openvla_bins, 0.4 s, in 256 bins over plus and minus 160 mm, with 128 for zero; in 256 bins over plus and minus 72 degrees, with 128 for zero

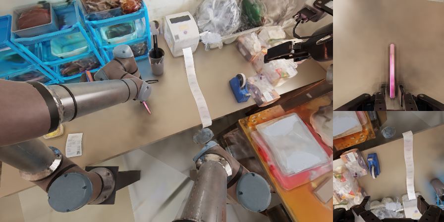R 341 -158 414, -3 -11 99, -100 3 -2, 87. L -143 -69 815, 13 57 81, -86 47 -19, 26. Camera 746, 0 -38 -93

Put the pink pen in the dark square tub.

128 128 128 128 128 128 255 128 128 128 128 128 128 74
